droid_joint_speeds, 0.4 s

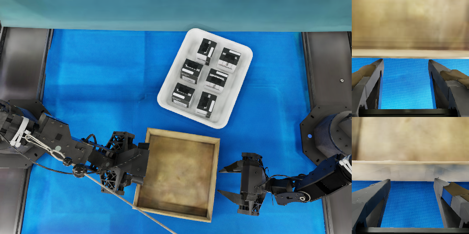R joints 39 5 55 -101 33 138, -128 -127 55, 9 75 -66, 99 -13 0, 45. L joints -17 0 44 12 22 -20, -93 113 66, -5 -43 -90, -99 12 -1, 45. Camera -161 6 800, 28 0 -96, 2 -100 1

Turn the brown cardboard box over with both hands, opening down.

[-0.08, 0.11, -0.07, -0.14, 0.01, 0.11, 0.38, 0.02, 0.11, -0.06, 0.00, -0.10, 0.00, 0.37]
